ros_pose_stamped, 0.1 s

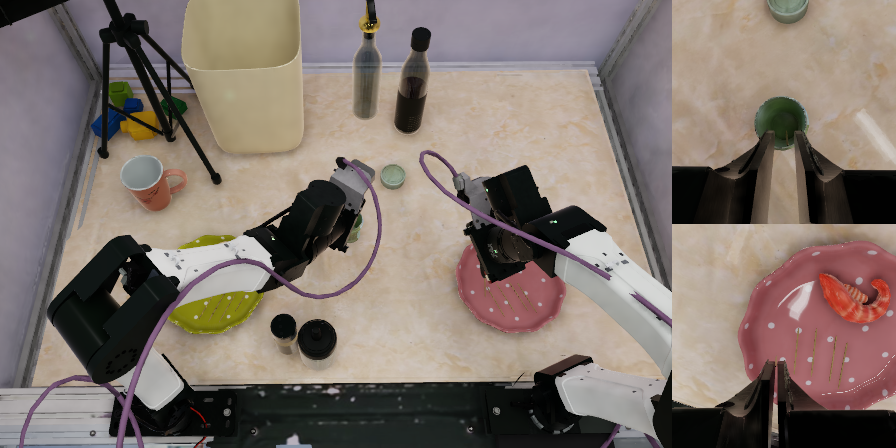R 218 -212 98, 37 18 -91, 43 -90 0, 1. L 319 17 102, 73 -46 -51, -56 -82 -6, 13. Camera -159 30 953, 48 1 -88, -1 -100 -1
right_pose: {position: {x: 0.2177, y: -0.2124, z: 0.0984}, orientation: {x: -0.954, y: -0.215, z: -0.204, w: 0.046}}
right_gripper: {position: 0.0007}
left_pose: {position: {x: 0.3187, y: 0.0174, z: 0.1018}, orientation: {x: 0.824, y: -0.271, z: 0.482, w: 0.122}}
left_gripper: {position: 0.0131}

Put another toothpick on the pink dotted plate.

right_pose: {position: {x: 0.2117, y: -0.2148, z: 0.0872}, orientation: {x: -0.965, y: -0.214, z: -0.148, w: 0.032}}
right_gripper: {position: 0.0000}
left_pose: {position: {x: 0.3168, y: 0.0182, z: 0.0969}, orientation: {x: 0.827, y: -0.272, z: 0.478, w: 0.121}}
left_gripper: {position: 0.0130}
